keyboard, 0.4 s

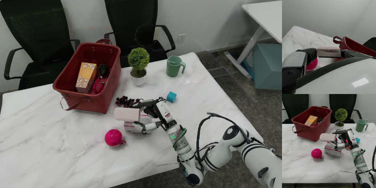R -26 576 316, -100 6 3, 0 -41 91, 51, tips 4 51 160, 2 128 168, -5 87 92, -23 87 84, -42 90 82. Camera 764, -1 81 59, 100 1 0

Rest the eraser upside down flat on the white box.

> d47 f34 w17 k19 q1 j15 x46
